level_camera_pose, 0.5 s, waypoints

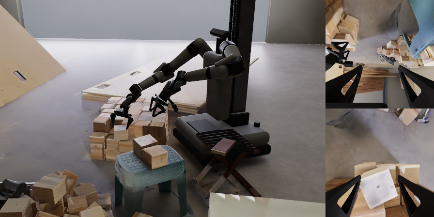R -267 810 1889, -23 90 -37, -97 -17 20, 90. L -55 640 1699, -59 80 -12, 21 1 -98, 89. Camera 1050, 0 34 94, 100 0 0
R433703722477590463403483520090 L486660675441580488521501402089

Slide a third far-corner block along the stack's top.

R431703727475591466404481521090
